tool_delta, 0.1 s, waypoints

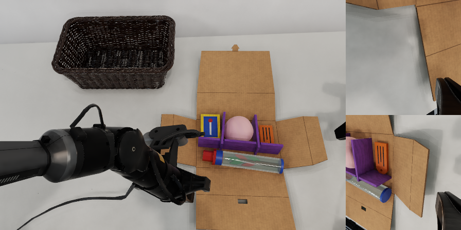R 325 560 274, -54 84 2, 84 54 -3, 0. L 1 559 148, 44 89 -6, 88 -45 -16, 0. Camera 625, -4 86 50, 100 5 0

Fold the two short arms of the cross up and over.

R500505535503500501500 L533467462502497499500
